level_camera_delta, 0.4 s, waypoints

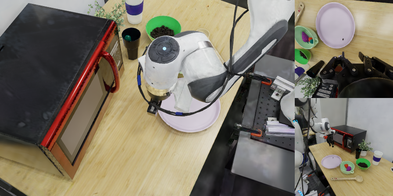R 35 826 503, -1 98 18, -35 17 -92, 60. Camera 972, 0 84 54, 100 0 0

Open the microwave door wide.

R398400583484495510500
